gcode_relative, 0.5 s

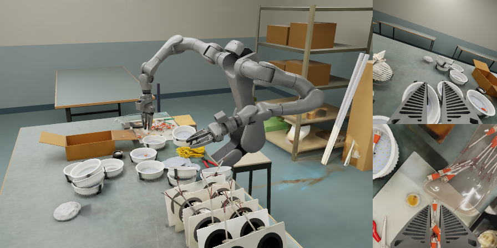R 421 -405 43, 2 1 -100, 64 -77 0, 22. L 369 269 196, 94 -2 -33, 9 -95 30, 35. Camera 894 1617 823, -33 -88 -34, -94 35 0

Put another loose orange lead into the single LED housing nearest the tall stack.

T1 G91 G1 X1.0 Y0.3 Z-14.0 A-0.5 B0.6 C-0.1 S22.9
T2 G91 G1 X0.0 Y0.0 Z0.0 A0.0 B0.0 C0.0 S35.8
